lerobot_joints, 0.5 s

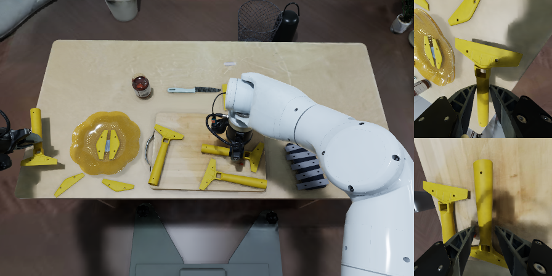R joints 4 -82 -46 -59 60 35 57, 443 -76 41, -21 1 -98, 97 -10 -21, 36. L joints 30 -15 -8 -56 81 -54 19, 428 529 62, 34 -25 -90, -29 89 -36, 23. Camera 154 11 851, 38 1 -93, 6 -100 2
{"right_j1.pos": 4.4, "right_j2.pos": -81.6, "right_j3.pos": -45.9, "right_j4.pos": -59.5, "right_j5.pos": 59.8, "right_j6.pos": 35.5, "right_j7.pos": 56.8, "right_grip.pos": 46, "left_j1.pos": 30.5, "left_j2.pos": -14.6, "left_j3.pos": -8.2, "left_j4.pos": -55.7, "left_j5.pos": 80.6, "left_j6.pos": -53.9, "left_j7.pos": 19.1, "left_grip.pos": 30}

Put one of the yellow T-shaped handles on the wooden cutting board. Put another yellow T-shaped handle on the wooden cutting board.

{"right_j1.pos": 10.2, "right_j2.pos": -80.2, "right_j3.pos": -45.6, "right_j4.pos": -62.8, "right_j5.pos": 60.0, "right_j6.pos": 36.8, "right_j7.pos": 59.9, "right_grip.pos": 47, "left_j1.pos": 30.5, "left_j2.pos": -14.6, "left_j3.pos": -8.2, "left_j4.pos": -55.7, "left_j5.pos": 80.6, "left_j6.pos": -53.9, "left_j7.pos": 19.1, "left_grip.pos": 19}
